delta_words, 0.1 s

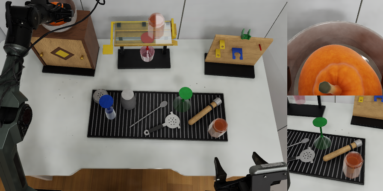R 252 726 117, -11 49 86, 99 0 13, 100. L -298 701 609, 6 70 71, 100 0 -8, 92. Camera 1001, 0 92 39, 100 0 0

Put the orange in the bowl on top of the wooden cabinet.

L left 1 up 32 near 22 tipaway 0 open 1
